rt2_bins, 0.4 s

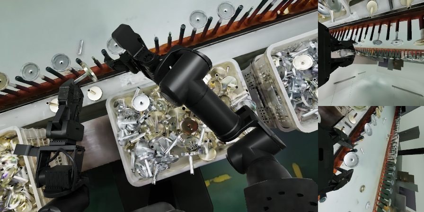R 527 -54 180, 71 41 -58, 50 -87 -1, 81. L 400 78 292, 93 -30 -21, 24 8 97, 13. Camera 200 -118 827, 11 -3 -99, -31 -95 -1

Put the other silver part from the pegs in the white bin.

0 131 129 126 127 128 128 121 128 128 128 128 128 128 255
